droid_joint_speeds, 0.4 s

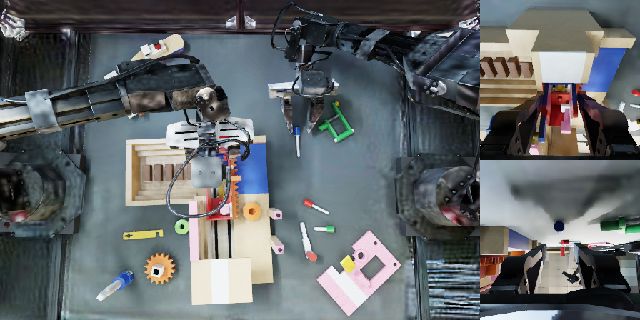R joints -47 42 -4 36 101 -148, 165 -142 45, -87 -4 -50, 4 -100 1, 36. L joints 21 20 0 -22 77 112, 76 50 119, -38 -2 -93, 7 -100 -1, 44. Camera 0 1 699, 12 0 -99, 1 -100 0

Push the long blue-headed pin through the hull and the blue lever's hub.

[0.00, 0.00, 0.00, 0.00, 0.00, 0.00, 0.41, 0.11, 0.09, -0.08, -0.18, 0.14, 0.16, 0.36]
